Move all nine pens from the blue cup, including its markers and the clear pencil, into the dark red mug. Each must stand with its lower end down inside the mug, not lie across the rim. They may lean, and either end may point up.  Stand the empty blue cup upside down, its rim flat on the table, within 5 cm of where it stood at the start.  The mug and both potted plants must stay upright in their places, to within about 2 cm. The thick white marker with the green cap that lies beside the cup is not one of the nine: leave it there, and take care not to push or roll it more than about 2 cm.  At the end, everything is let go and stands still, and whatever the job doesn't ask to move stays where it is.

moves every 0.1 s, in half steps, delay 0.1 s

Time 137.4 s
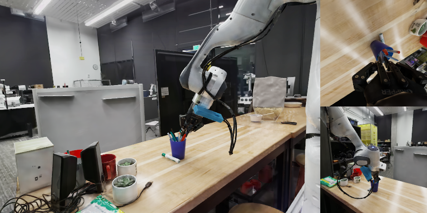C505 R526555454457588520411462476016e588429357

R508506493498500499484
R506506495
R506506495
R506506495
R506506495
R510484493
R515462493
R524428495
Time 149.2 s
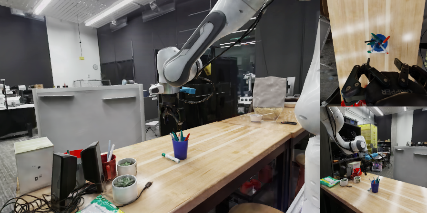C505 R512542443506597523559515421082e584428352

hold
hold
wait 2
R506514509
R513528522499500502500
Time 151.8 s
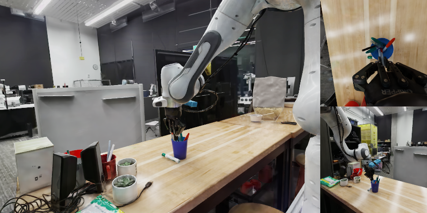C505 R514557449504597524559517421015e580431362

R502500497
R504500498
R504500498
R502500497
R500478493
R495456489
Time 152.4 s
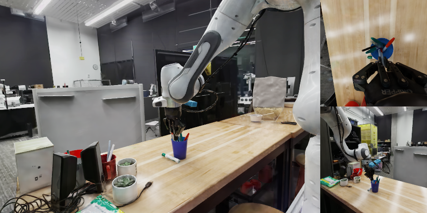C505 R514557449505597524559516421014e580431361

R490424480
R487394471
R484366464
R487350461
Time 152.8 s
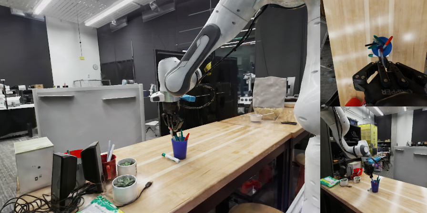C505 R512548448506597523558515420014e581430358

R492352464
R497364470
R500396476
R503422482
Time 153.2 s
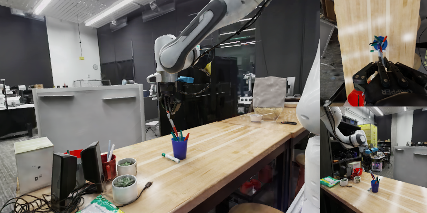C505 R510528444506597524557516420014e587428349

R502456487
R501478491
R500492493
R500494493
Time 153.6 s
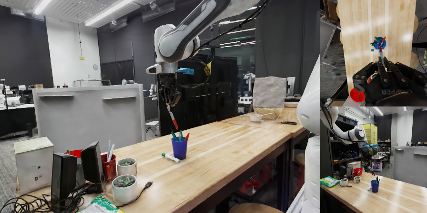C505 R510521443506597524558516420014e589427345

R500494493
R500494493
R500494493
R502494494
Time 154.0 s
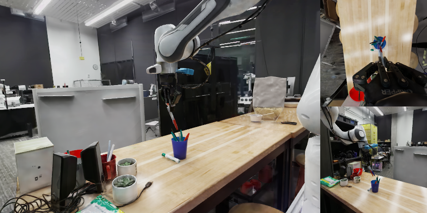C505 R510521443505597523558516420014e589427345

R504494498
R506496499
R504498501
hold
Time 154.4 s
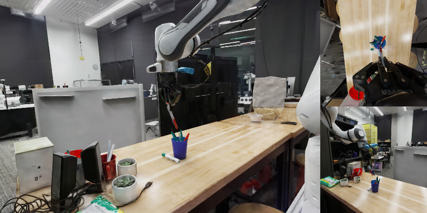C505 R510520442505597523559516421014e589427345

hold
R501504498
R501504498
R501504498
R501504498
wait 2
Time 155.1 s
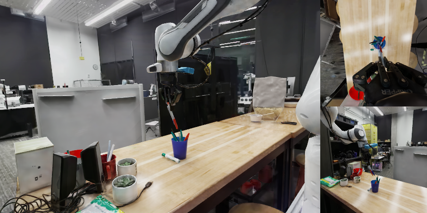C505 R510520442505597523559516421014e589427345

hold
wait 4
R473494493497508508490
R448490487492516511490
R402484475482530521490
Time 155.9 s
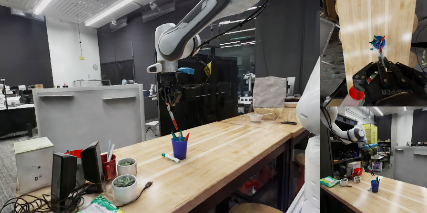C505 R510520441504598522558515420015e589427345

R362478471474542528490
R335484468467548528490
R322492469464548526490
R317508473459548522490
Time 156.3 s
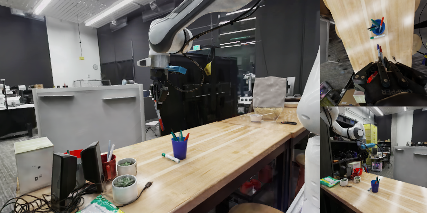C505 R493517434492599511540514409015e585428349

R316518474457548521490
R316526474454550519490
R317532476453550517490
R333532477453546513490
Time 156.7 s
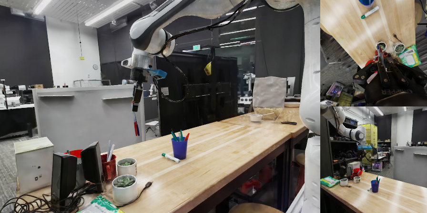C505 R468518428479598495517498401015e575432359

R350532482457542511490
R382526488466532505490
R408520494473524503490
R438512500483516500490
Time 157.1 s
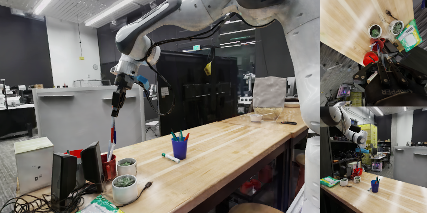C505 R449522424469593481499480402015e566438369

R462506502490510497490
R476504502492506497490
R484504501495504496490
R486506499495502496490
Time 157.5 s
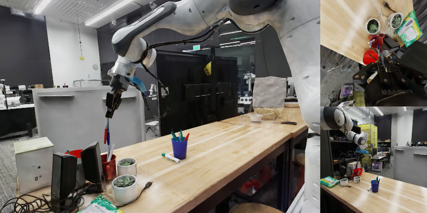C505 R444522424467592479495476403015e563440372

R488508499496502495490
R489508502
R492506504
R498506506
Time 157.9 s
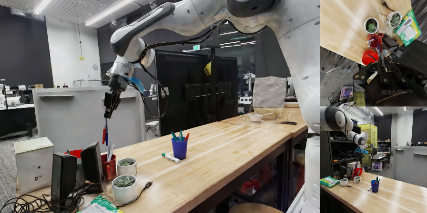C505 R442523423468592477494473404015e562441373

R502502507
R505500506
R505498504
R504498501
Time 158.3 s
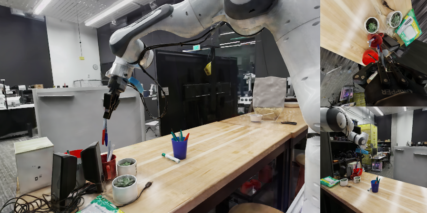C505 R442523424469592477493473404015e561442374

hold
R504500498
R504500498
R504500498
R504500498
hold
R504500498
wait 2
R509520494500514503490
R514540491500528503490
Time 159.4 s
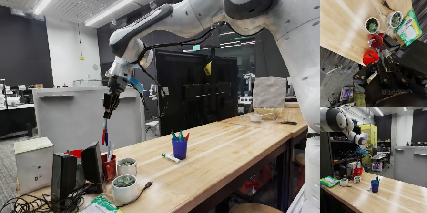C505 R442523424469592477493474404015e561442373

R516570485502524504490
R518590476499516504490
R516592475499510504490
R514588478499506504490
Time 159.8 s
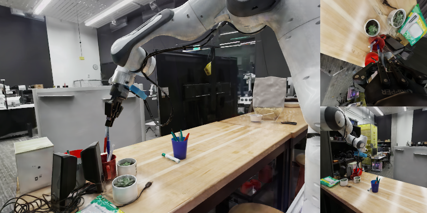C505 R444533422468593481484475405015e562441372

R509576481501504506490
R503570485500502507490
R499562487500500507490
R497556490500498507490
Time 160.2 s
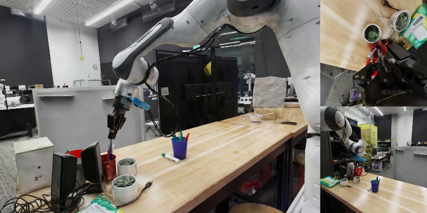C505 R447545419468593482481475405015e561441372

R494538495500498507490
R490522497500498507490
R488510499501498508490
R487506501501498508490
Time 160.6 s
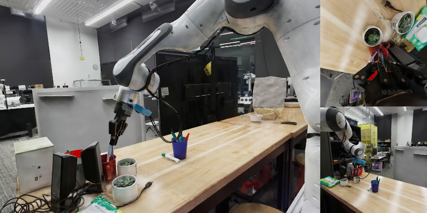C505 R448550419468593482481474405015e560442372

R488506499500498507514
R488508499500498507511
R491508499501498506511
R493508500
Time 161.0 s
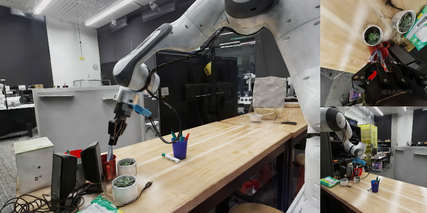C505 R447550419466592482481474405024e560442372

R498480506
R503452512
R533424536498502496500
R564402559498504489500
